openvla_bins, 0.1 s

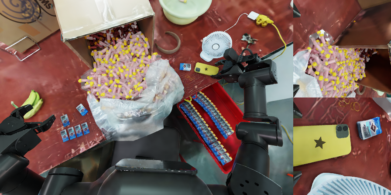R 428 -173 783, -47 -4 88, 42 -89 19, 85. L -427 49 515, 34 -62 71, 92 37 -12, 105. Camera 752, 0 -20 -98

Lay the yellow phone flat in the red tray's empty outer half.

127 128 129 128 128 128 205 128 128 128 128 128 128 255
